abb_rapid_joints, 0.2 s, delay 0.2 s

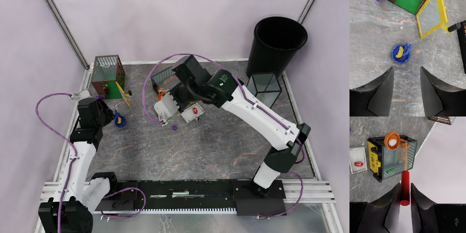R joints 53 97 113 -63 -3 -83, 277 26 344, 38 58 -72, 53 51 68, 13. L joints 2 51 38 -20 -9 -26, 292 328 182, 82 19 -54, 39 -87 29, 38. Camera -176 1 949, 50 4 -86, 0 -100 -4
T_ROB_R: MoveAbsJ [53.3,96.8,112.6,-62.9,-2.9,-82.8], vmax, fine, tool0;
T_ROB_R: g_MoveTo 13.5;
T_ROB_L: MoveAbsJ [2.3,50.7,37.9,-20.3,-8.8,-26.0], vmax, fine, tool0;
T_ROB_L: g_MoveTo 37.5;

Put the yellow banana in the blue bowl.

T_ROB_R: MoveAbsJ [49.3,88.0,108.9,-69.6,1.1,-80.5], vmax, fine, tool0;
T_ROB_R: g_MoveTo 0.0;
